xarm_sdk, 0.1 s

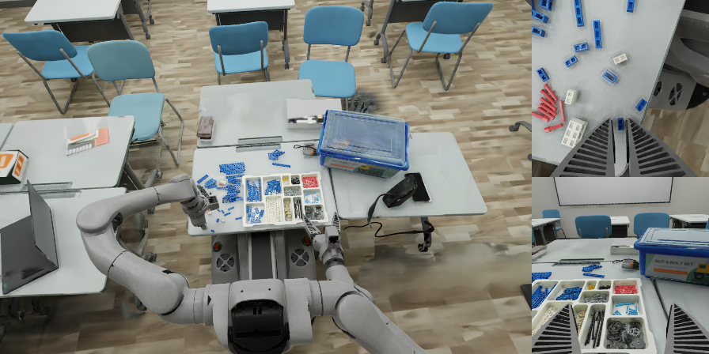R 362 -249 158, 93 2 -37, 2 -100 -3, 119. L 407 250 22, 0 0 -100, -95 -32 0, 16. Camera -129 -33 1271, 53 -1 -85, -5 -100 -3
right.set_servo_cartesian([362.5, -248.5, 158.2, -176.0, -68.4, -2.8])
right.set_gripper_position(842)
left.set_servo_cartesian([407.5, 249.8, 22.0, -180.0, -0.2, -71.2])
left.set_gripper_position(112)

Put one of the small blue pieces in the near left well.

left.set_servo_cartesian([404.5, 249.9, 15.2, -180.2, -0.1, -71.2])
left.set_gripper_position(110)
